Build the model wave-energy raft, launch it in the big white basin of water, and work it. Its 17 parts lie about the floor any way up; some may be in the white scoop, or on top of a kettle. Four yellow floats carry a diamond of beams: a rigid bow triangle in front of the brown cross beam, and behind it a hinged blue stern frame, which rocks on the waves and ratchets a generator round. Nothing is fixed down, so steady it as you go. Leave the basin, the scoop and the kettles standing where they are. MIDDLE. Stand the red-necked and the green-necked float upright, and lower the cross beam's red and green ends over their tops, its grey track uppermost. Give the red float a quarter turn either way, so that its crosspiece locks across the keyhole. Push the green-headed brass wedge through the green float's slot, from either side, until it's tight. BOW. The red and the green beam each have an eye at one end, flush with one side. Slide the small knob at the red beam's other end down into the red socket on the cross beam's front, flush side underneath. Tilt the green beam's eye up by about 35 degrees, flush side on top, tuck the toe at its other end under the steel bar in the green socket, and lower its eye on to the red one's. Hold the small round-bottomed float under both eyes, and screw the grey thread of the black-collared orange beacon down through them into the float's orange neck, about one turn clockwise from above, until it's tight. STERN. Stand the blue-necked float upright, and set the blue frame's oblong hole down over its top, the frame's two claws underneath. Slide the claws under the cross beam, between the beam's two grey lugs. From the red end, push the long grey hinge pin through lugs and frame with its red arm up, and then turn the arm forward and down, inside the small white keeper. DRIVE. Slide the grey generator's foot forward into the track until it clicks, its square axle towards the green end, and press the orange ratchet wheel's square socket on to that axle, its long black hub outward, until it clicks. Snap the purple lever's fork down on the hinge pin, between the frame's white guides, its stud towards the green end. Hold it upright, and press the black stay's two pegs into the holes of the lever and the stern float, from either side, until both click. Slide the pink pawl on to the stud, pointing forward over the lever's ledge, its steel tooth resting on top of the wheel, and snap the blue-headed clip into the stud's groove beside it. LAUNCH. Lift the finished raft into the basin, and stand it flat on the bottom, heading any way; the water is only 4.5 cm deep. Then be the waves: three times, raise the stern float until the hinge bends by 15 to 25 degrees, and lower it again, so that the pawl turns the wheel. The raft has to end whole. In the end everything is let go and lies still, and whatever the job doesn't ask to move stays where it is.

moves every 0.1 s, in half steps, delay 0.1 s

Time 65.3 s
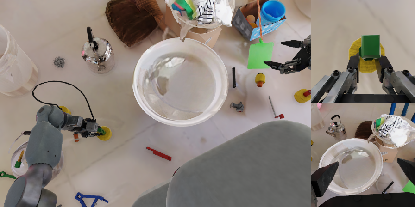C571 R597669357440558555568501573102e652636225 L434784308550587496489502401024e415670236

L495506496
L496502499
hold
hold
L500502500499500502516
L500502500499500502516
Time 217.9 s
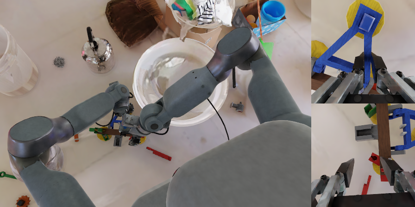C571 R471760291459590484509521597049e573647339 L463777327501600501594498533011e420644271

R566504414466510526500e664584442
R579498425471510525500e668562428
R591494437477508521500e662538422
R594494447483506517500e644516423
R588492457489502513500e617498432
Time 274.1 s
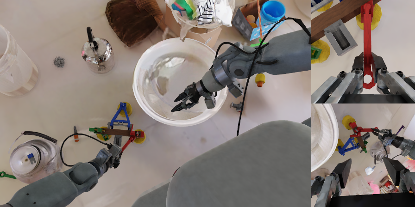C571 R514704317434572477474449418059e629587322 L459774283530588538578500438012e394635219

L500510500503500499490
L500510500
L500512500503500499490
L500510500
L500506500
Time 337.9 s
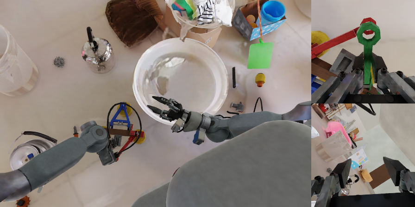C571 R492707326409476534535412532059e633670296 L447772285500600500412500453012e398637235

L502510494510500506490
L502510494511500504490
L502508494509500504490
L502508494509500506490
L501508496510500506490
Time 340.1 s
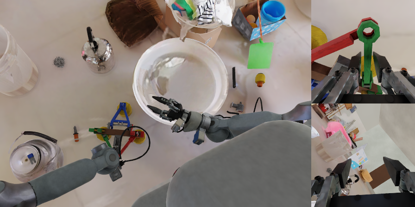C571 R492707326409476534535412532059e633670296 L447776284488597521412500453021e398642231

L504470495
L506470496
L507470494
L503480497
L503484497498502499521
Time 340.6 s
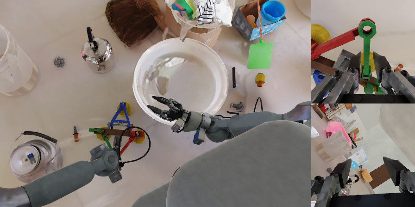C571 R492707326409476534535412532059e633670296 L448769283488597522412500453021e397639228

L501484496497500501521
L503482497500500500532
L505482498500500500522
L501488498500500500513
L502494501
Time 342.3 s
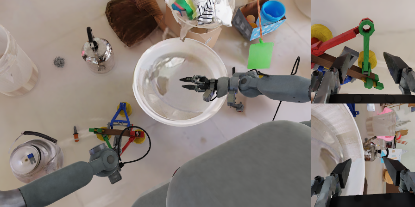C571 R531743359409538515463408512059e642641308 L449766282488597521412499453058e396637227

R714518644516512448500e531424491
R704492614510514457500e526438482
R737488593503516449500e527436476
R695478589508518462500e524450477
R639476552506512474500e516468481
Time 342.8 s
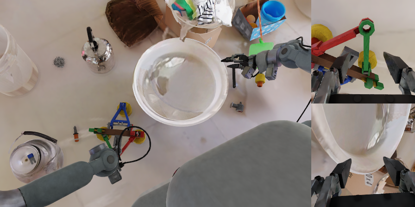C571 R591744392438572531427433512059e649626306 L449766282488597521412499453058e396637227

R596486523501506481500e510480487
R575484523503508488500e509484488
R519496505
hold
hold
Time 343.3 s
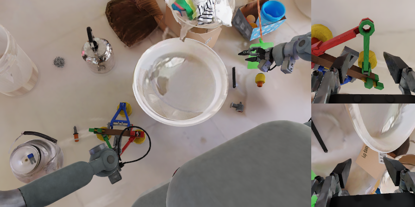C571 R603742395445577533422439514059e650622304 L449766282488597521412499453058e396637227

hold
R517526496497500492500e496506505
R566586485495504470500e489518517
R629646471490506444500e478532528
R674668456486506430500e471544536
R687648455488504427500e466548536
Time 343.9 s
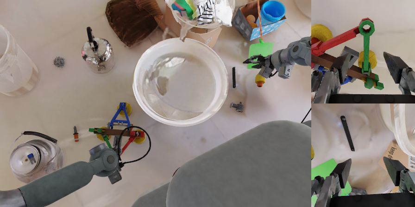C571 R625767390475592529407469520059e647627308 L449766282488597521412499453058e396637227

R672608460491502434500e469542529
R613558475495500457500e480528518
R551520490498500482500e491512507
R513504499
R504500501
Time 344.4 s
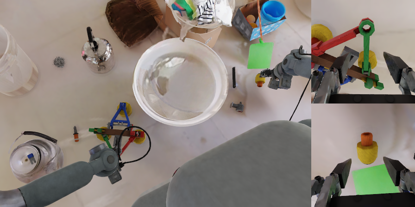C571 R650782384506597525402501521059e641635313 L449766282488597521412499453058e396637227

hold
hold
R501528509500500500508
R499558514499500502508
R499566513497500501506
R513558511
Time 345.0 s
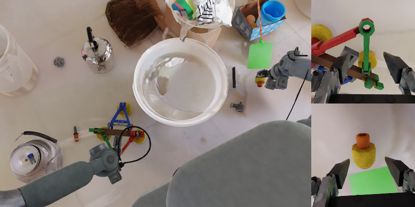C571 R648789387504597525402499521066e638640315 L449766282488597521412499453058e396637227

R517550511
R515534506
R514514501499500497460
R511500500501500498460
R503500497500500500460
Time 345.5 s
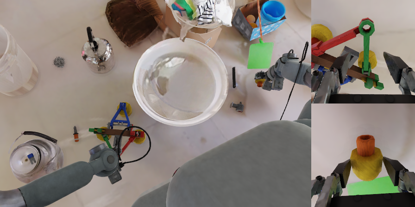C571 R649797389505597524402500521053e630650318 L449766282488597521412499453058e396637227

R501500496500500500460
R503500497500500500460
R503500497500500500460
R503466497
R501430498
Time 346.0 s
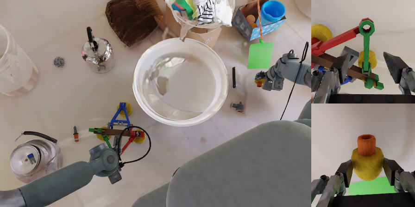C571 R649796388505597524402500521050e631649318 L449766282488597521412499453058e396637227

R498444506
R485482505
R487502501
R496500505
R497500503
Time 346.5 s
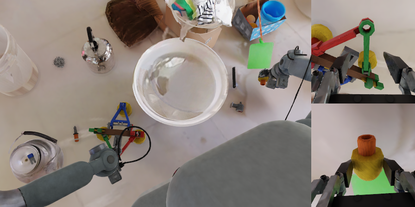C571 R650789388505597524402500521050e636641316 L449766282488597521412499453058e396637227

R497500503
R497498503
R497498503
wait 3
L484490496e495488485
L446464483499502502500e485458445
L406434465500500504500e481428396
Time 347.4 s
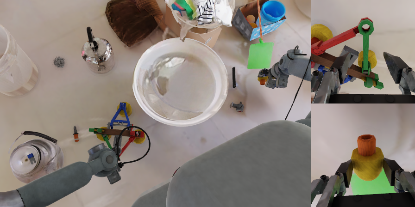C571 R650789389505597525402500521050e636641317 L445763280488597520411499454058e395633220

L398412454e488418360
L421408450e505428350
L450420459501498498500e518450367
L478448474503498497500e518472410
L492476493e509488461
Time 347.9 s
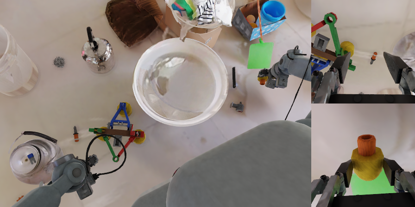C571 R650789389505597525402500521050e636641317 L427744270488597521412499453058e395619193

L499494497
hold
hold
hold
R495498496499502502490e503498499
R477490487497508507490e511488494
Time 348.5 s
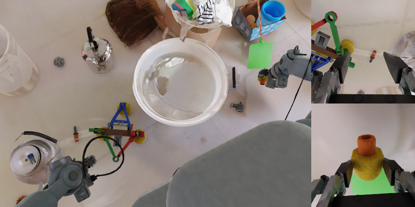C571 R649789388505597525402500521050e637641316 L427743270488597522412499453058e396618190

R449476476493516512490e524474483
R418456468490520520490e535460475
R385436466490520526490e541450467
R365412460488516530490e544442459
R347390457488510532490e543438455
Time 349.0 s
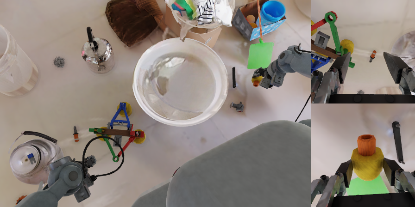C571 R633778381495598517408489537050e644632311 L427743269488597522412499453058e396618189

R345372452488504530490e540436451
R349362447489498528490e537438450
R365362443491492524490e530446450
R390378446493488517490e524456456
R418406453496488511490e516466465
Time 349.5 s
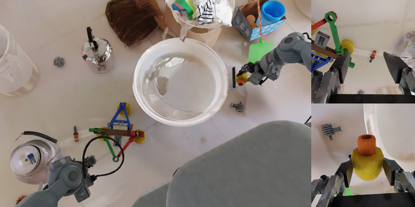C571 R600747367474596506413473540050e653618299 L427743269488597522412499453058e396618189

R448442469497492507490e510480480
R478476485e503490493
R496496494
R501502496
hold
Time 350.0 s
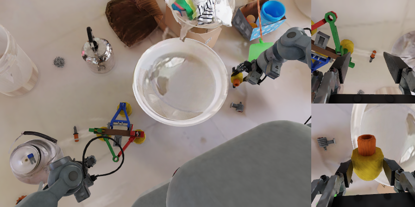C571 R591736362469595503412470537050e655614295 L427743269488597522412499453058e396618189

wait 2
R465504484497502507490e498504506
R381512443489510522490e493516517
R294512389475516535490e486530531
R263504343465516540490e480536541
R300492340465516529490e479530537
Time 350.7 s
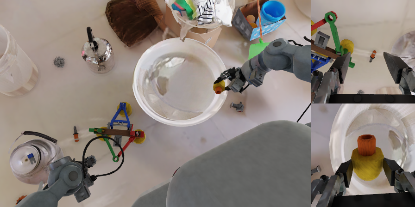C571 R564738349453588497423461550050e653617298 L427743269488597522412499453058e396618189

R374488382474510516490e485518526
R446490445489502506490e493508512
R490498487
hold
hold
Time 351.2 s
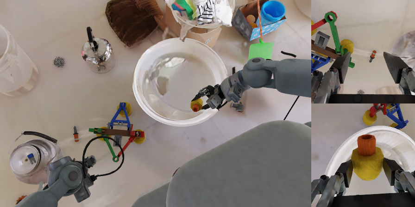C571 R542736330444582488430461560050e649624305 L427743269488597522412499453058e396618189

hold
R481510488496502505490e494512510
R436536456485506516490e477542532
R388564413471510525490e454582551
R363582378460516530490e441616548
R364584365459524529490e438632527
R392572376463526522490e447622503
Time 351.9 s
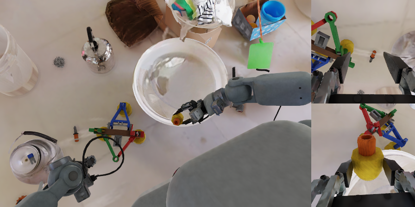C571 R514749309425563479448464577050e641639311 L427743269488597522412499453058e396618189

R435548414474518511490e467582491
R475524465488508504490e485536494
R494506498
R499500504
R497500501
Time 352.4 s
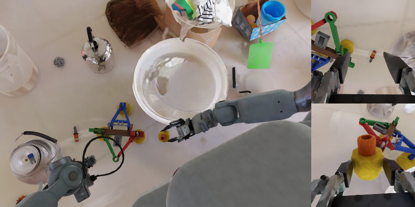C571 R506756298420557478456471585050e635653311 L427743269488597522412499453058e396618189

hold
R491506496497500503490e493510502
R472522478489504506490e474532507
R450550457479508509490e447560509
R431572434472510511490e421586510
R415588426468512511490e397600505
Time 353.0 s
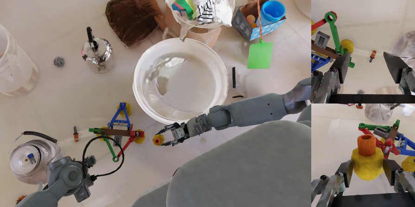C571 R495762291415547476463479591050e624663312 L427743269488597522412499453058e396618189

R405594418468512511490e377604495
R400594420472514511490e365598484
R402584427477514508490e364586475
R404570437484512507490e369570468
R415552454491510507490e385552466
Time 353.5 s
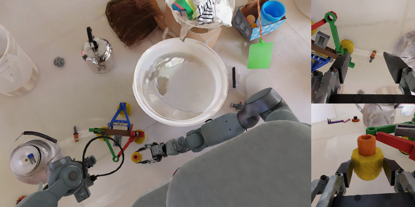C571 R468780273407531479477499597050e595685309 L427743269488597522412499453058e396618189

R433534469495508507490e411534469
R461522485499506504490e445518481
R488512493e478506491
R501506498
hold
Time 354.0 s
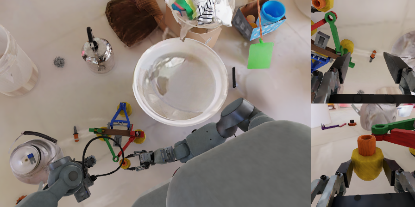C571 R458784269405527482482501598050e580691304 L427743269488597522412499453058e396618189

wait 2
R486518503
R476530508500498500490
R475532509
R487520512e497516469
R487510510e508514473
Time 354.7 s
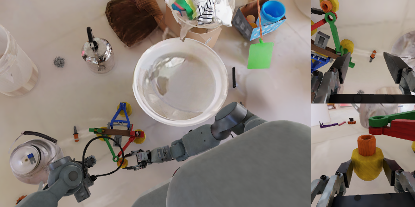C571 R454789269406527481480501598050e575693301 L427743269488597522412499453058e396618189

R483504515
R483502517
R483500511
R486500509e502508484
R488500508e505508481
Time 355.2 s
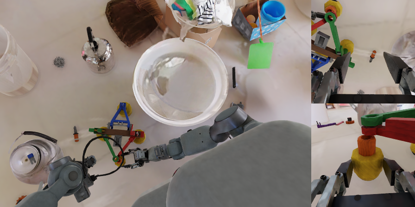C571 R450790272406527481480500598050e574695297 L427743269488597522412499453058e396618189

R490500509
R493502508
R490500505
R492500503
R494500504e503506486
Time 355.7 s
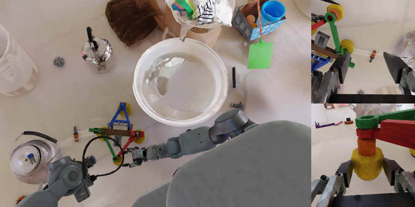C571 R448790273406527482481501598050e574696295 L427743269488597522412499453058e396618189

Re505506487
hold
hold
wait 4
L503502499499500497500e499500502
L510506495498498495500e499500502
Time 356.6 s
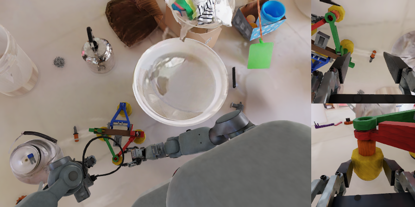C571 R448789273406527482481501598050e575697294 L427743269489597521412500453058e396618190

L520510493497494490500e499502504
L536514490496490483500e499504504
L543516489495488479500e498504506
L551516490495486474500e498504506
L557516490495482470500e497504507
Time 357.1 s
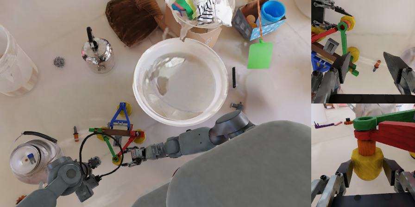C571 R448789273406527482481501598050e575697294 L435746267501598518416510446058e396618190

L565514493495478468500e498506510
L568510497494474466500e498508510
L572506502493470463500e498510510
L570502514496466462500e498512510
L568496524496462462500e498512510
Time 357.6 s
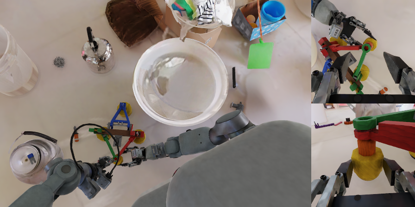C571 R448790273406527482481501598050e575697294 L454748266529594516438531428058e395620192

L560492532496460462500e498512510
L551488546498456461500e498514510
L536486555497452463500e498514510
L521488562497448464500e498514510
L507488569499446465500e498516510
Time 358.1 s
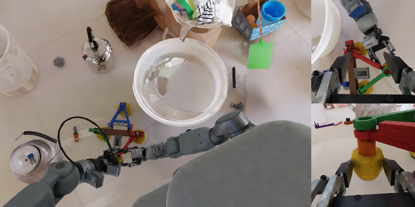C571 R448790273406527482481501598050e575697294 L469743280553578534492544411058e395624194

L488494570497444469500e501518509
L470500572494440472500e501518509
L453506572495438474500e501518509
L438514566496438477500e502520507
L423524554493438480500e502520507
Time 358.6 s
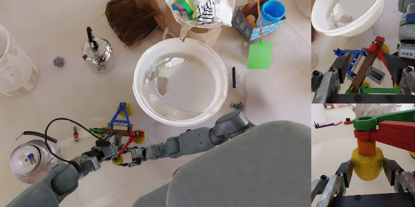C571 R448790273406527482481501598050e575697294 L459742299546565560551536422058e395628196

L412534543490438481500e502520507
L404540531491440486500e502520505
L399546516489442489500e503520503
L399552501487442490500e503518503
L401556489486444492500e503518503
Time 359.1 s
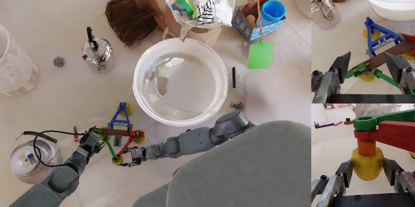C571 R448790273406527482481501598050e575697294 L433752306516567572589521461058e395632197

L408556477485448494500e503518503
L414556466485452494500e504516501
L422554459484456496500e504516501
L430552453486460499500e504514501
L443546454486466497500e504514501
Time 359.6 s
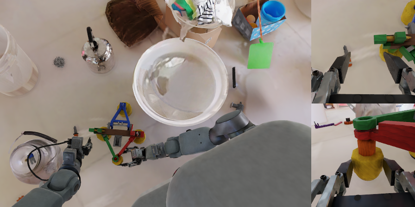C571 R448790273406527482481501598050e575697294 L411766297489576564599514500058e396636197

L454540454486470497500e503512499
L460532459489474500500e503510499
L474528466492480499500e502508501
L484520474494488498500e502506501
L490510487496492499500e500504500
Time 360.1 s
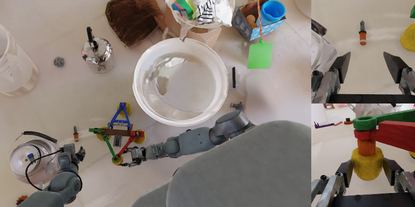C571 R448790273406527482481501598050e575697294 L401773287478581554597514520058e397638197

L496504494e500502500
hold
L503502499
L503502499
L503502499
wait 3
L496516511e502514511
L485550533e507544533
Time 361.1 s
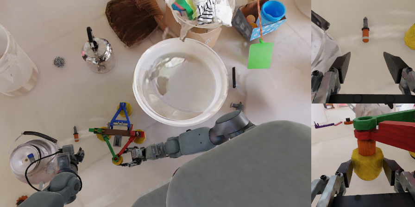C571 R448790273406527482481501598050e575697294 L400775287477582552597513521058e397640199

L477576549e515566549
L474566539e514556540
L479532515e508526518
L489506502
hold
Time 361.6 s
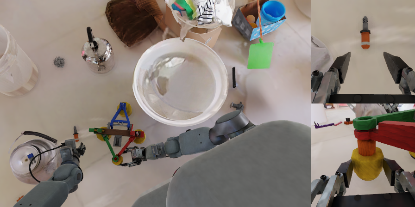C571 R448790273406527482481501598050e575697294 L397786294477582552597514521058e399649206

hold
hold
L497508507500500500486
L495518513500500500486
L492524516500502500490
L490524515
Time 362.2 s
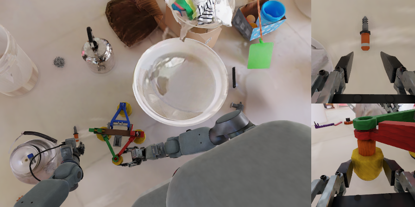C571 R448790273406527482481501598050e575697294 L397789296478582552597513521046e400651208

L490516509
L494516510502500501492
L493520512502500501492
L492524516500500500494
L490520513
